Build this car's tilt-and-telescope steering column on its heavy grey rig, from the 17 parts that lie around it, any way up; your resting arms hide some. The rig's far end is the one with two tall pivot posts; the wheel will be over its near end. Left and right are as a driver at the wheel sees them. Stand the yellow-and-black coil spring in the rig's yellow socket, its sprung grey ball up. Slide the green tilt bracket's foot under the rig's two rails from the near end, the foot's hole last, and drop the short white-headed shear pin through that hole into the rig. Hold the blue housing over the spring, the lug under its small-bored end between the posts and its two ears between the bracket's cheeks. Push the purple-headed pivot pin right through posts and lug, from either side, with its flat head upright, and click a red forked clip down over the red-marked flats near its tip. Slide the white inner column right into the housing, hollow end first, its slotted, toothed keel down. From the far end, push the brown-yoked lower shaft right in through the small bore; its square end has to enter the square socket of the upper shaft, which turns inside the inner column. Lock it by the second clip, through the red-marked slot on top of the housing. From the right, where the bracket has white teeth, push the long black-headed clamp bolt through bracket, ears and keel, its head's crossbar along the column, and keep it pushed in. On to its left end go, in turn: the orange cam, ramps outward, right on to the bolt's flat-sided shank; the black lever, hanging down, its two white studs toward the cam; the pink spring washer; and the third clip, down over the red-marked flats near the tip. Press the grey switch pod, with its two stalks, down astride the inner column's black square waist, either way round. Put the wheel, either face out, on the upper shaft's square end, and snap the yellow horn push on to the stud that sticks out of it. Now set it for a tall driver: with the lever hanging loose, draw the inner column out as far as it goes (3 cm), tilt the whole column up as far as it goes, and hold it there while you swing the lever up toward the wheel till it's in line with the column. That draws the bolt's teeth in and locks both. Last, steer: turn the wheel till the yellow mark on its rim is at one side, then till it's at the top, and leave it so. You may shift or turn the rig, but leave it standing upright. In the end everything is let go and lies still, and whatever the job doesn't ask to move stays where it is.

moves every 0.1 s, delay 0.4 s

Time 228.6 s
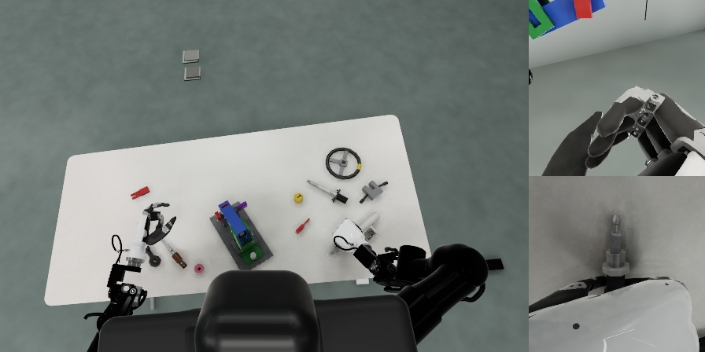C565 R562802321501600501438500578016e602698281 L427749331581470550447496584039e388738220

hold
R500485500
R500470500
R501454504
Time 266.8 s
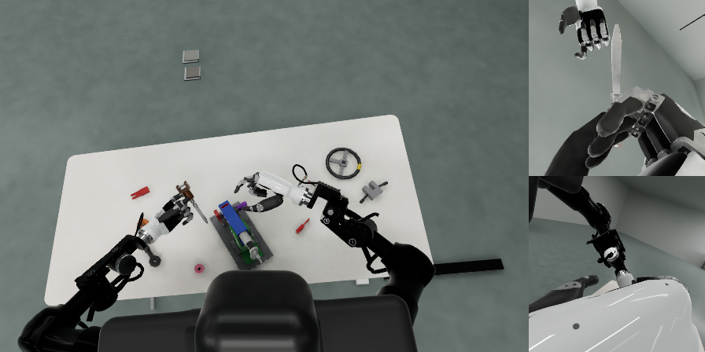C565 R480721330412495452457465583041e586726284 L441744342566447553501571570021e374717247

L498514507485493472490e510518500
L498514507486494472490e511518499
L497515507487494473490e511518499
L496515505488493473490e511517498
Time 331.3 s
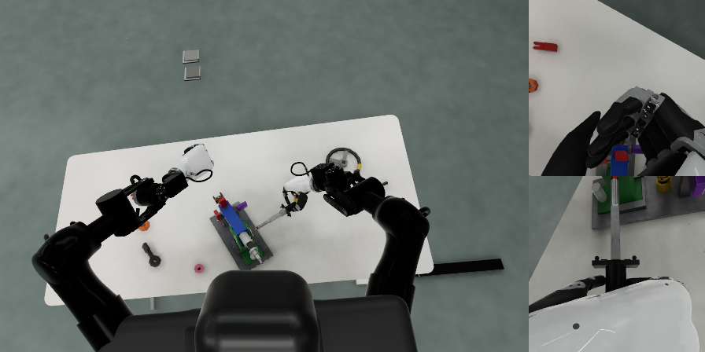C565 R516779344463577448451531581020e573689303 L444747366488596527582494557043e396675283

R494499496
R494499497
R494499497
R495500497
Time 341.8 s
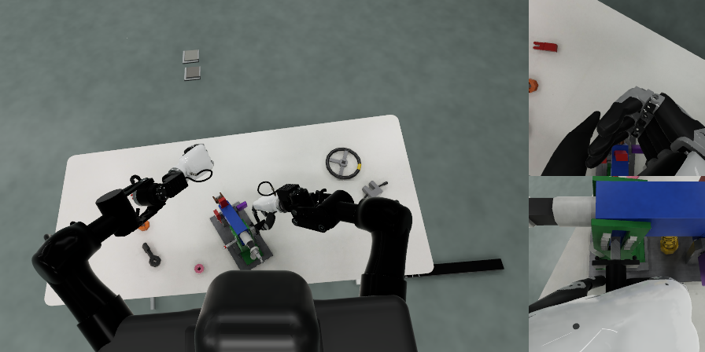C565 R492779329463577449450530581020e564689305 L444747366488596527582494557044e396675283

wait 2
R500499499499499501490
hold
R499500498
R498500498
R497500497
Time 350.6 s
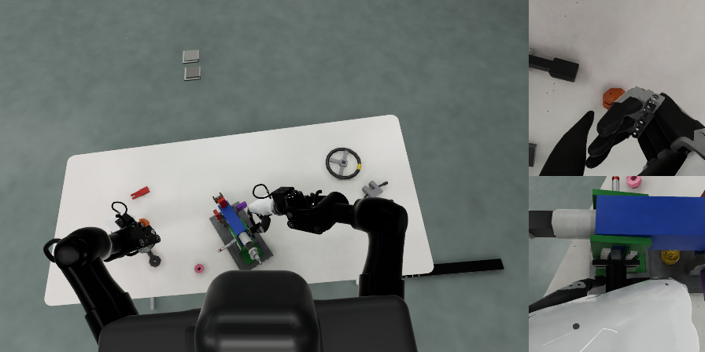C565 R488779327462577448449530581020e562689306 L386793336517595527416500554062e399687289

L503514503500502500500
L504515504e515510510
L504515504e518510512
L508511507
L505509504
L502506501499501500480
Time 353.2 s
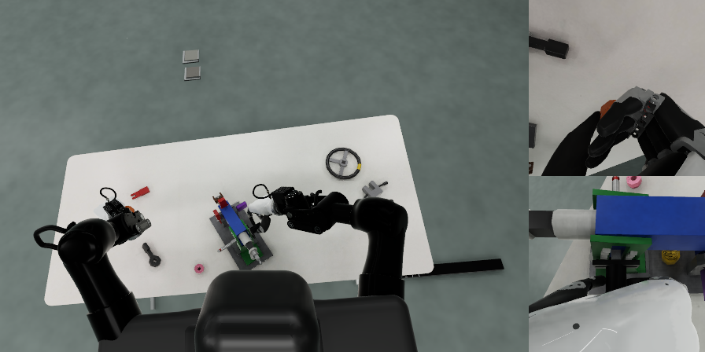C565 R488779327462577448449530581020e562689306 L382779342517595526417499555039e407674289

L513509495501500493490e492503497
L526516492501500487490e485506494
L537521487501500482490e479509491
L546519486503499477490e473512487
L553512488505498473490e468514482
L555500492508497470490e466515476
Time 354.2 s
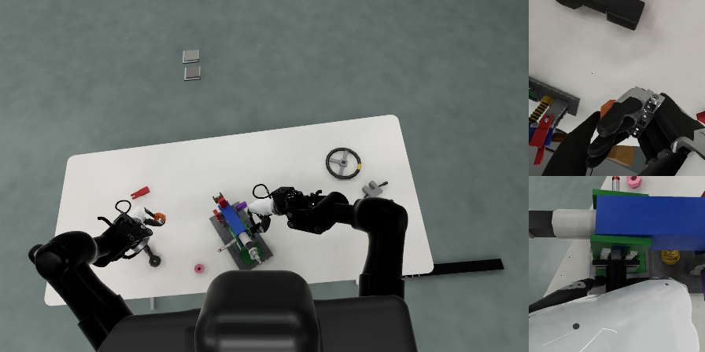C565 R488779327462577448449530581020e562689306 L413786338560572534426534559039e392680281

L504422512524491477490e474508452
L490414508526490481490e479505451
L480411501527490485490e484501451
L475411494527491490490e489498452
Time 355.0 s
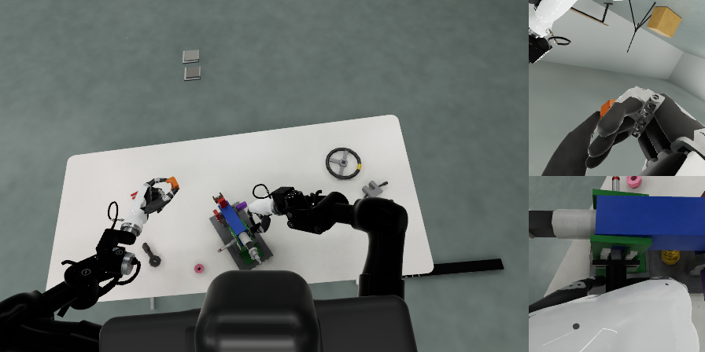C565 R488779327462577448449530581020e562689306 L429722345576482563443529577039e372685248

L491453479516496503490e504492475
L495465483512498503490e504493482
L498480489506499502490e503495489
L497497496e501497495
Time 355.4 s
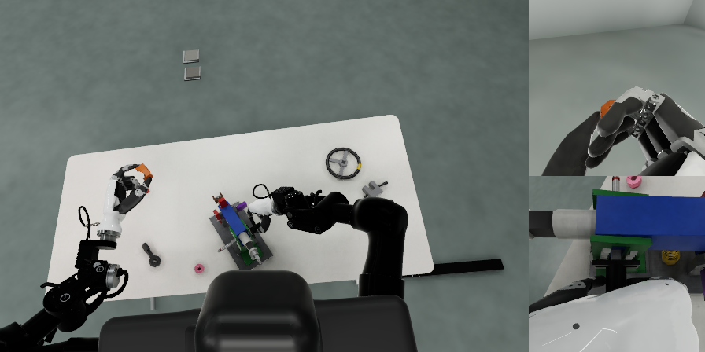C565 R488779327462577448449530581020e562689306 L422692337570459559437505578039e371683233

L498503500
hold
hold
hold
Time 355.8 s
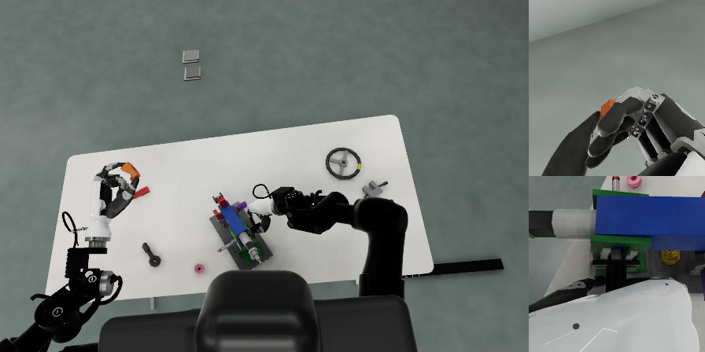C565 R488779327462577448449530581020e562689306 L421681332570454555436494577039e372681228

L501508502498500498490e499501504
L504531507491502495490e497504512
L511564511482505491490e496510522
L518591508474507487490e495517530
L526611498468509484490e495526533
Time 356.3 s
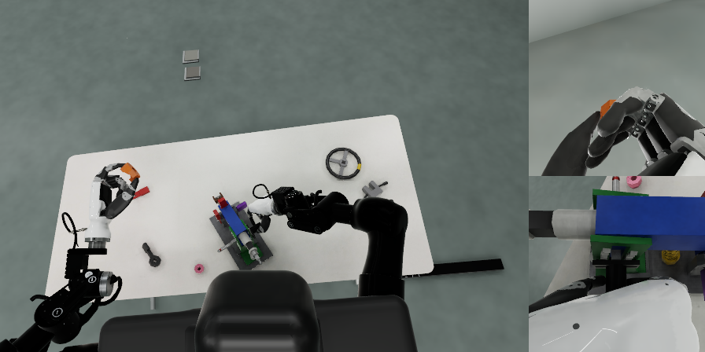C565 R488779327462577448449530581020e562689306 L420683332569454556435495576039e372682229

L533624483464509481490e497535532
L539628466462507480490e500543529
L545617451464506480490e503548522
L547600442467505480490e506548514
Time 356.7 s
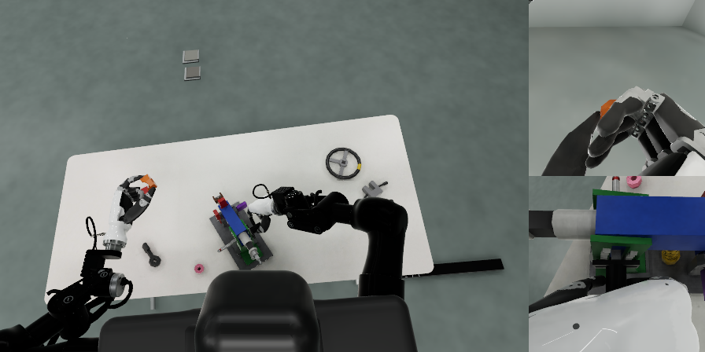C565 R488779327462577448449530581020e562689306 L426716335568463564445531577039e371688238

L545579440471504482490e508544507
L537555449478503486490e508535502
L524531467487501491490e506522500
L511512486495500496490e503510499
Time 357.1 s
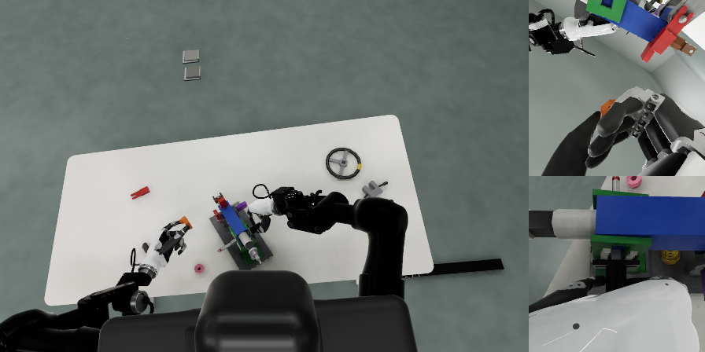C565 R488779327462577448449530581020e562689306 L442764317566481573465578552039e371703247

L504502497
hold
hold
hold
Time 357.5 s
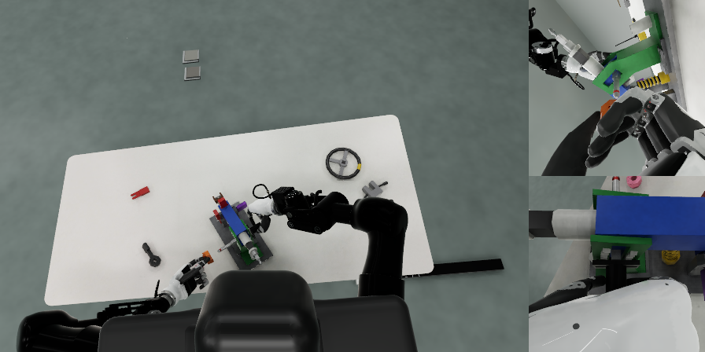C565 R488779327462577448449530581020e562689306 L452779303565488575477591534039e373714248

L501500501
L502499503500501499490
L502499504
L501499503
L501500502e500504493
L502500503500501499490e500504492
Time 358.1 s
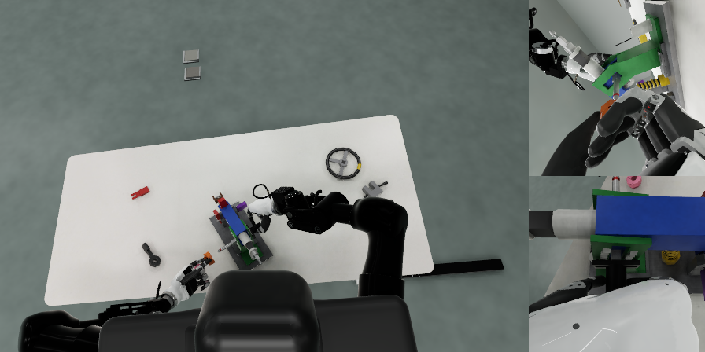C565 R488779327462577448449530581020e562689306 L452779303566488574478591534039e373715248

L502505498
L503502500
L504500501
L503500502
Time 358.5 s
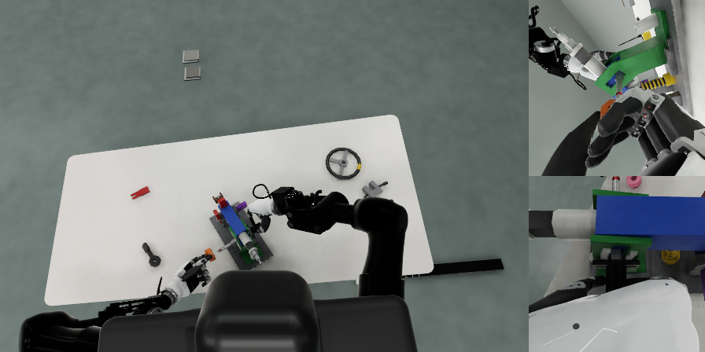C565 R488779327462577448449530581020e562689306 L453778305566486574480591535039e374715247

L503500502
L504500503
L504500503e502506496
L504500503e502506495
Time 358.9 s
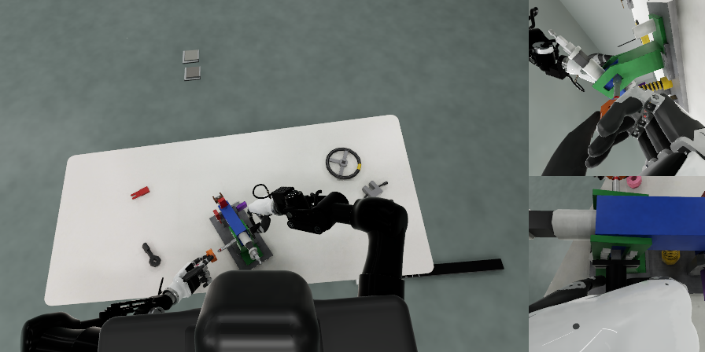C565 R488779327462577448449530581020e562689306 L454779305566487574480591535039e374717247

L503504498
L503502500
L502501501
L502501501
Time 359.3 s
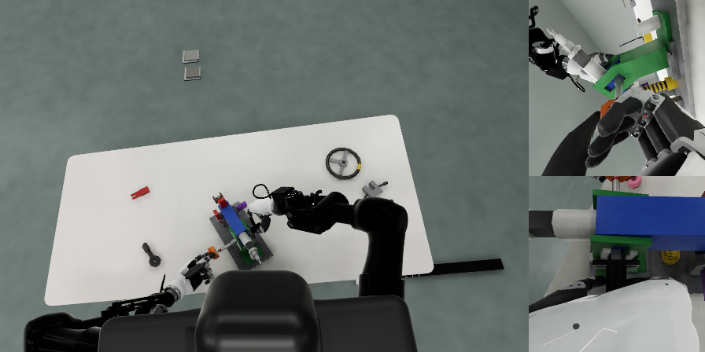C565 R488779327462577448449530581020e562689306 L455778307566486573480591536039e374718246

L502500501
L502500502
L502500502
L502500502
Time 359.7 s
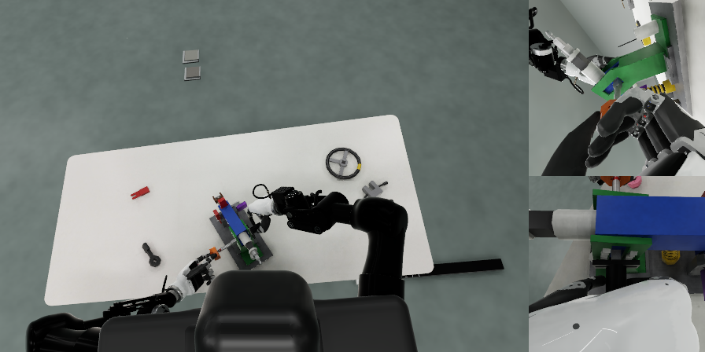C565 R488779327462577448449530581020e562689306 L456779307566486574480591535039e375719246

L502500502
L502500501
L502500501
L502500502
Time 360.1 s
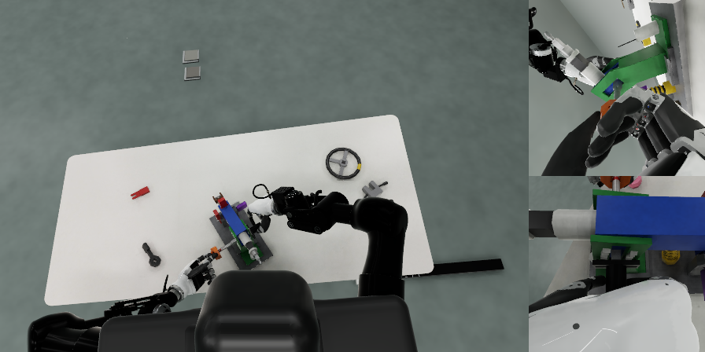C565 R488779327462577448449530581020e562689306 L457779307566486574480592535039e375720247

L502500502e501504496
L502500502e501504496
L502502499
L503501501
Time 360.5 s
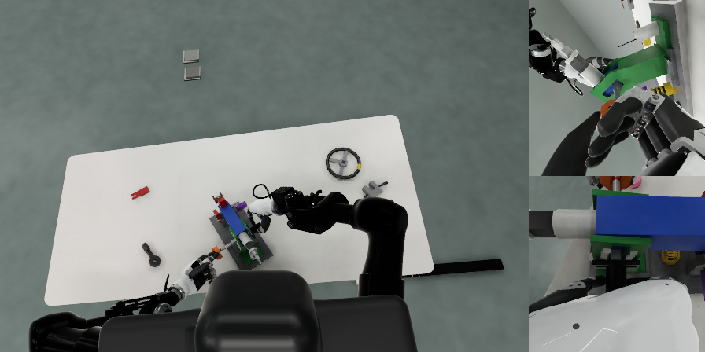C565 R488779327462577448449530581020e562689306 L458779307566486574480592535039e376721247

L504501502
L504500502
L504500502
L504500503
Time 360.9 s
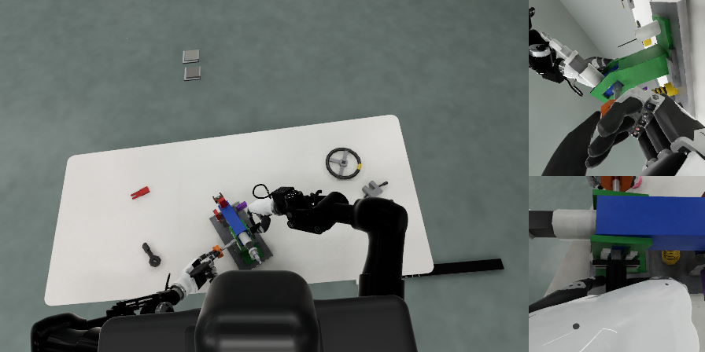C565 R488779327462577448449530581020e562689306 L459779308566486574480591535039e376722246

L504500503
L504499503
L503500502
L503500502
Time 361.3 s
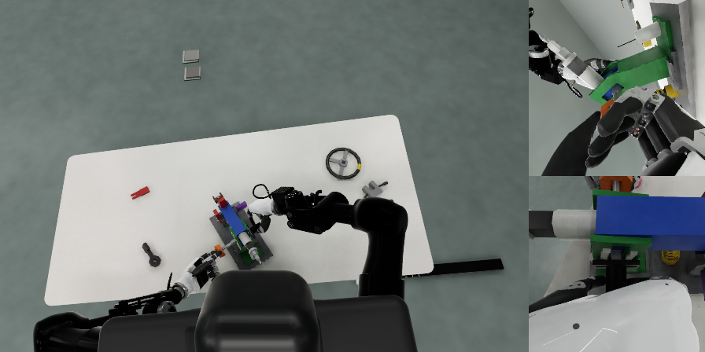C565 R488779327462577448449530581020e562689306 L460779309566487574480591535039e377723247

L504500502
L504500503
L504500503
L504499503
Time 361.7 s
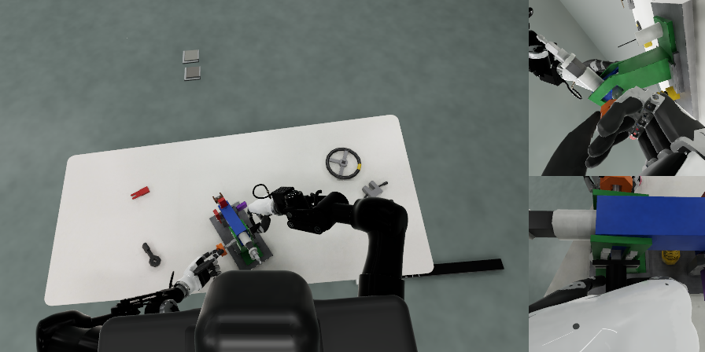C565 R488779327462577448449530581020e562689306 L461779310566486574480591535039e377724248

L504499502
L504500502
L504500503
L504499503
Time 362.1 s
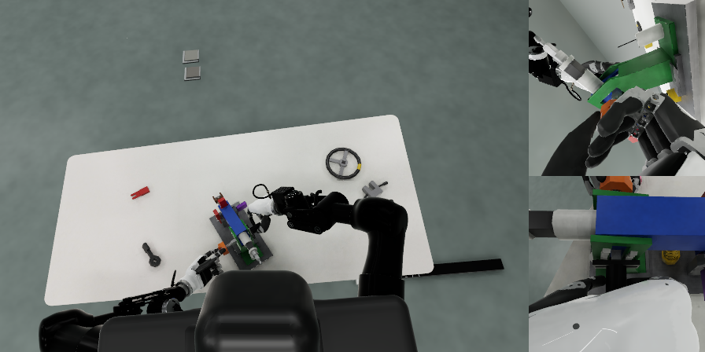C565 R488779327462577448449530581020e562689306 L463779311566487574480591535039e378725249

L504500502
L503500502
L504500502
L504500503
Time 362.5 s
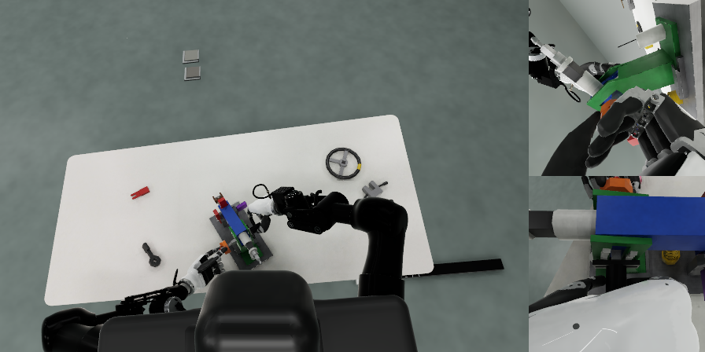C565 R488779327462577448449530581020e562689306 L464779312566486574480591535039e379726250

L504500503
L504499503
L502500502
L502500501
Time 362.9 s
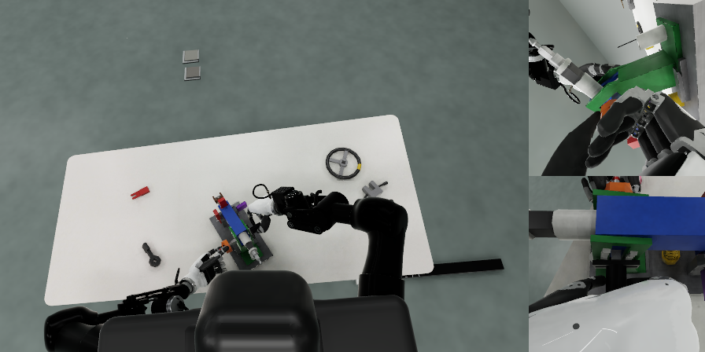C565 R488779327462577448449530581020e562689306 L466779312566486574480591535039e380727250

L502500501
L502500501
L502500502
L502499502e501499507
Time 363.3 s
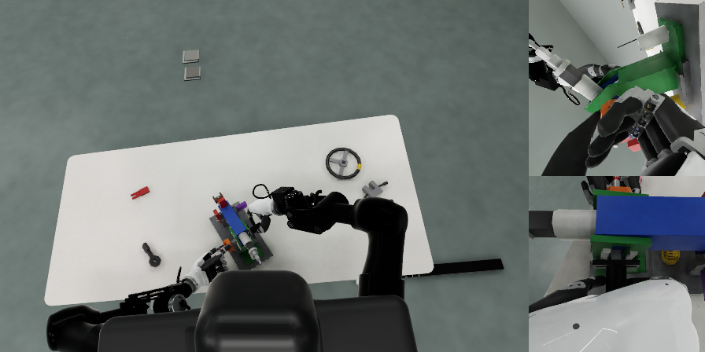C565 R488779327462577448449530581020e562689306 L467779313566486574480591535039e380728251

L502499501e501499507
L503499502
L503500502
L502500501
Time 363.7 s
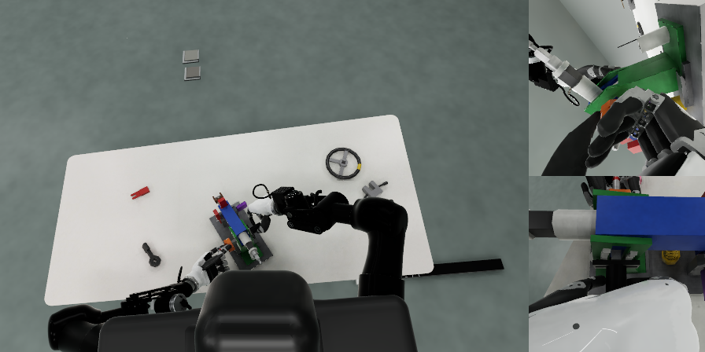C565 R488779327462577448449530581020e562689306 L467779313566487574480592535039e381729252

L502500501
L503500501
L503500501
L500500500
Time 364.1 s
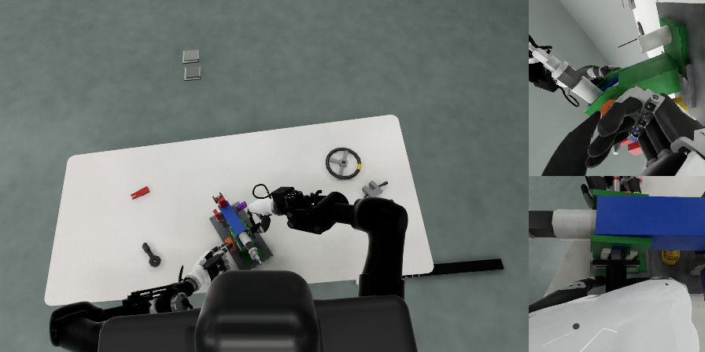C565 R488779327462577448449530581020e562689306 L468779314566486574480591535039e381729253

hold
hold
hold
hold
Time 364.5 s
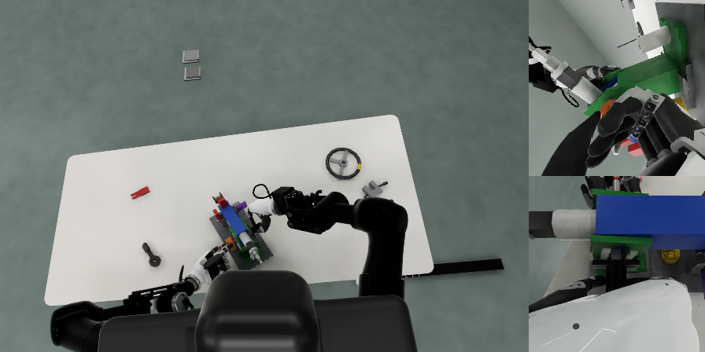C565 R488779327463577448450530581020e562689306 L468779314566487574480591535039e382729254

L501500501
L502500501
L503500502
L500500500
R499500498 L500500500
R498500498
R499500499
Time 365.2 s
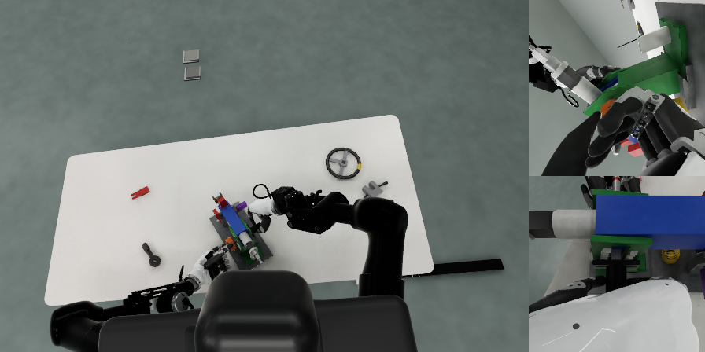C565 R488779327463577448450530581020e562689306 L468779314566487574480591535039e382729254

hold
R499500499 L499500499
R499500499 L498500498
L498500499
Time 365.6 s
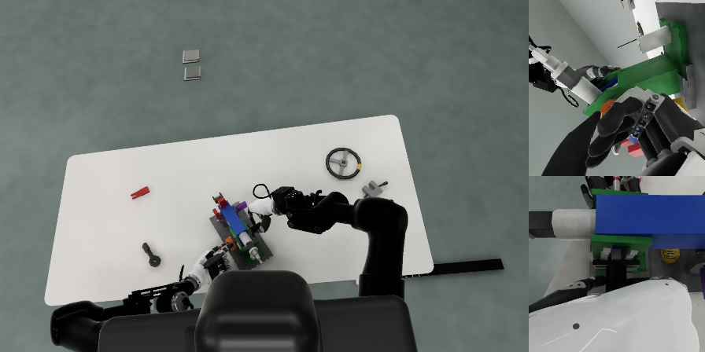C565 R488779327463577448450530581020e562689306 L468779314566487574480592535039e382729254

L497501499
L496501498
L496501498
L497501499
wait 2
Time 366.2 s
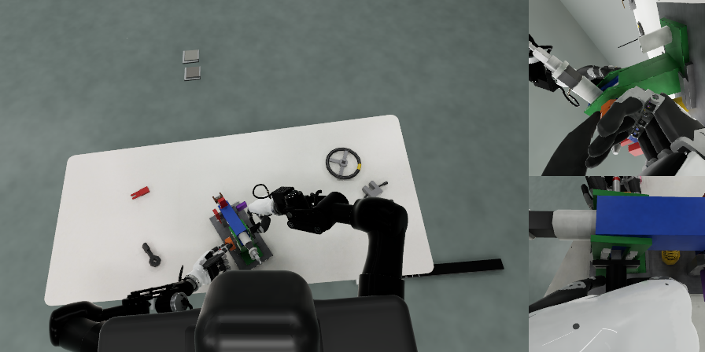C565 R488779327462577448449530581020e562689306 L468779314566486573480592535039e381728253

hold
L500500499
L500499499500499500490
L501499500
L502500501
L503499501
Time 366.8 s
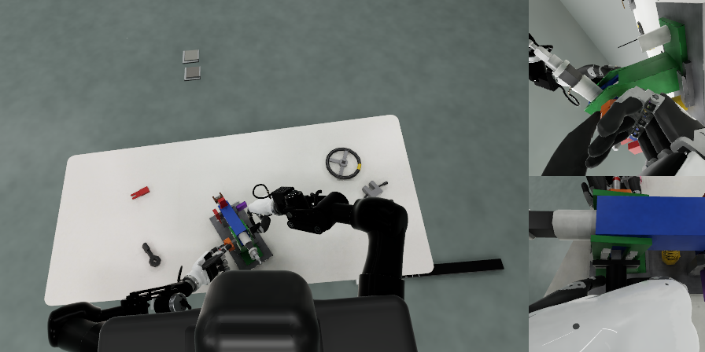C565 R488779327462577448449530581020e562689306 L467779314566486573480592535039e381728253

L503499501
L504499502
L504499502
L503499502
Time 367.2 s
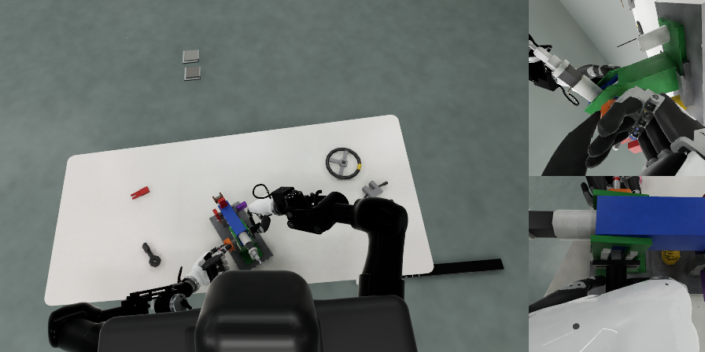C565 R488779327462577448449530581020e562689306 L467779313566487574479592535039e381728253

L503499502
L504499502
L504499502
L500500500
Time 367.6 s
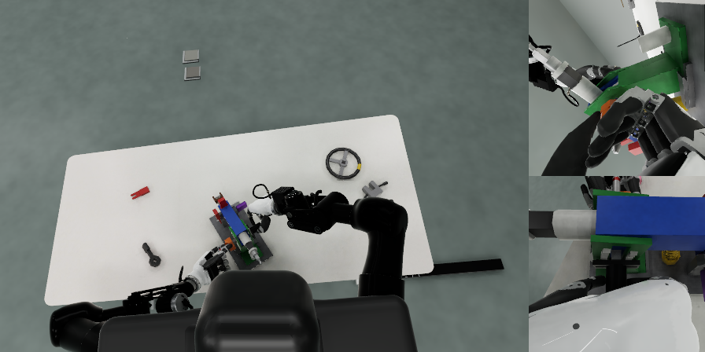C565 R488779327462577448449530581020e562689306 L468779314566486574480591535039e381729253

hold
hold
hold
hold
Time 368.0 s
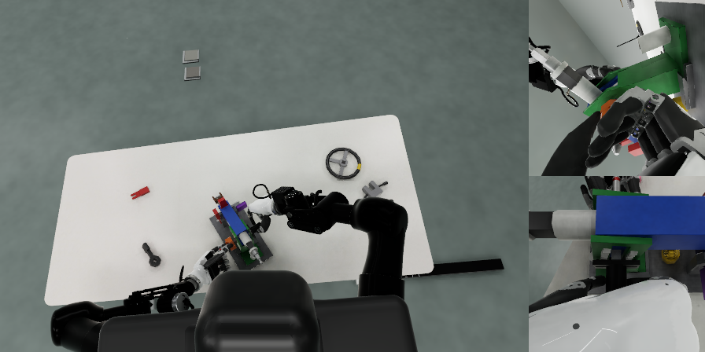C565 R488779327462577448450530581020e562689306 L468779314566487574479592535039e382729253

L502500501
L502500501
L503500502
L500500500
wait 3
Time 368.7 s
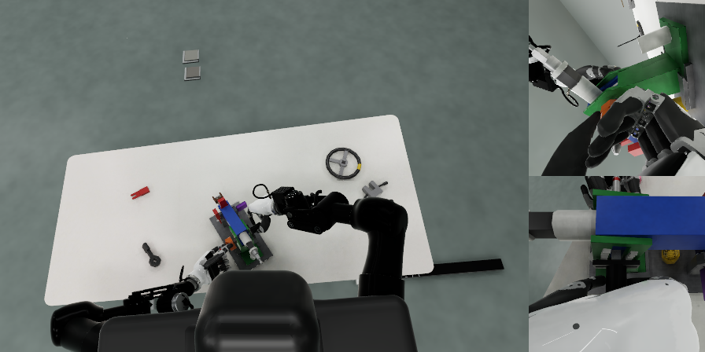C565 R488779327462577448450530581020e562689306 L468779314566486574480592535039e382729253

hold
L499500500
L498500499
L498500499
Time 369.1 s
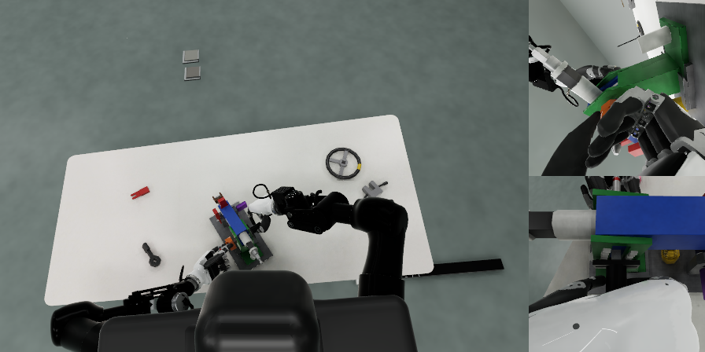C565 R488779327462577448450530581020e562689306 L468779314566486574480592535039e382729253

L497500498
L496501498
L497501499
hold
hold
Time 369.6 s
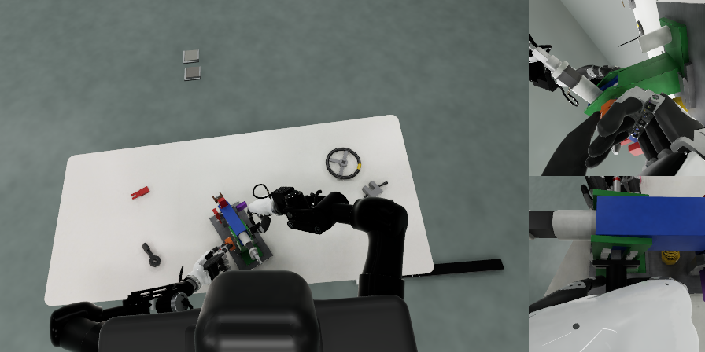C565 R488779327462577448449530581020e562689306 L468779314566486574480592535039e381728253

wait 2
L499499500505501503490
L499499500510502506490
L501500501506501504490
L502501501
L503500502
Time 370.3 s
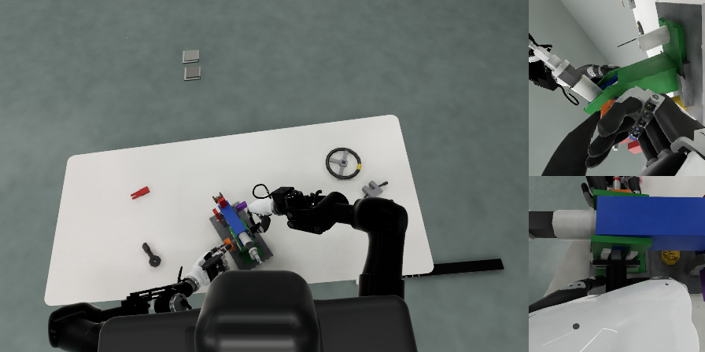C565 R488779327462577448449530581020e562689306 L467779313567485573479590538039e381728253

L503499502
L503499502
L503499502e502505496
L504499503e503506496
